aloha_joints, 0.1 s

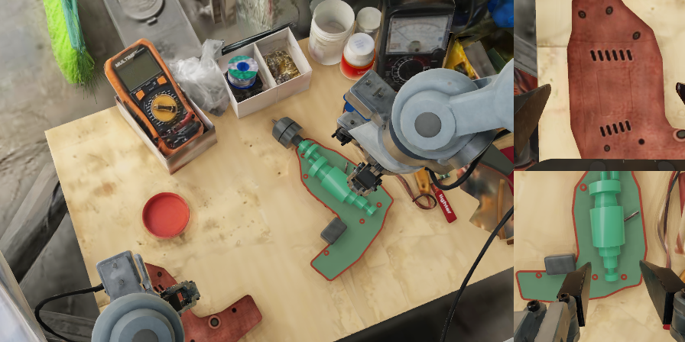R joints 37 35 -102 120 130 -31 42, 360 -201 110, 14 5 -99, 38 -92 0, 43. L joints 37 -37 36 -125 -112 21 -78, 321 162 50, 30 1 -96, 2 -100 -1, 100. Camera 124 73 1014, 32 -14 -94, -39 -92 0
[0.651, -0.649, 0.634, -2.174, -1.950, 0.360, -1.353, 0.99, 0.652, 0.607, -1.777, 2.089, 2.264, -0.544, 0.741, 0.42]

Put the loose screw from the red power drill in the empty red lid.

[0.647, -0.639, 0.587, -2.255, -2.031, 0.255, -1.470, 1.00, 0.660, 0.656, -1.802, 2.059, 2.387, -0.421, 0.790, 0.34]
